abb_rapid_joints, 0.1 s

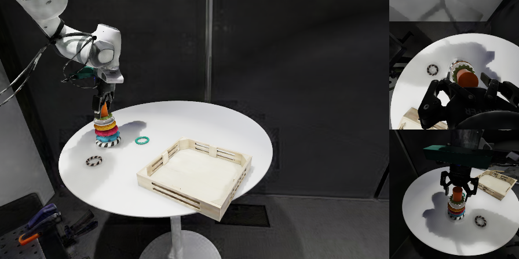R joints 20 33 17 -102 9 132 77, 504 409 137, -19 20 -96, 75 66 -1, 88. Camera 184 -484 528, 61 64 -48, 72 -69 -1
MoveAbsJ [19.7,33.1,16.5,-102.0,9.0,131.5,77.2], vmax, fine, tool0;
g_MoveTo 87.8;

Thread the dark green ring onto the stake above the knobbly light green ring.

MoveAbsJ [19.2,31.1,16.2,-102.4,8.8,130.2,76.6], vmax, fine, tool0;
g_MoveTo 87.5;
